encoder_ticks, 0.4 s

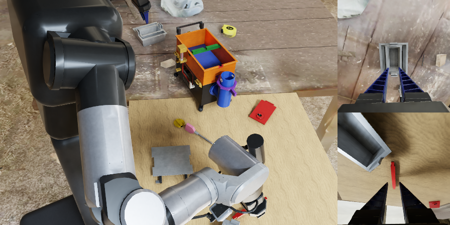R joints 10 -56 -3 -110 -52 65 99, 303 -420 43, 26 1 -97, -4 100 0, 34. L joints -40 81 -47 -71 90 57 90, 412 505 105, 26 0 -96, 0 -100 0, 30. Camera -108 -718 895, 32 61 -73, 89 -46 0
2163,1408,2017,796,1462,2789,3176,34,1594,2972,1514,1243,3076,2695,3077,30

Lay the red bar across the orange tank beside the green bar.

2140,1426,2043,835,1477,2770,3162,34,1594,2972,1514,1243,3076,2695,3077,30
